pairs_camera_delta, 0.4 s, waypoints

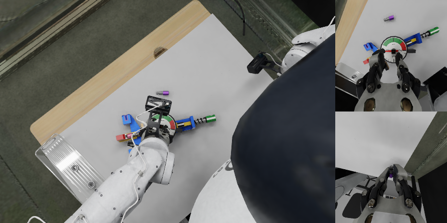R 378 -70 1079, -3 37 93, 65 -70 30, 9. L -30 50 954, 4 -31 95, 98 21 3, 27. Camera 1082, 0 -18 -98

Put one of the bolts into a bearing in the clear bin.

R: position x=-139 y=+4 z=-53 rotation rx=-11.5 ry=-0.6 rz=+11.5 grip=-9 | L: position x=-12 y=-20 z=-33 rotation rx=+16.1 ry=-15.2 rz=+10.7 grip=+1
